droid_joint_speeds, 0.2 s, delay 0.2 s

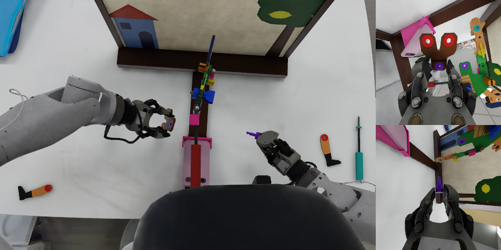R joints -45 -17 -13 -109 -111 35 2, 317 -167 141, 68 67 -29, 44 -6 90, 19. L joints 12 -40 17 -91 -110 35 -19, 352 87 166, -9 -77 -64, 93 -29 23, 36. Camera 193 31 1072, 17 0 -99, 1 -100 0

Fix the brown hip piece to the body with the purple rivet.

[0.00, -0.21, 0.04, 0.11, -0.38, 0.06, 0.26, 1.00, 0.11, -0.29, -0.04, 0.54, 0.09, -0.01, -0.61, 1.00]
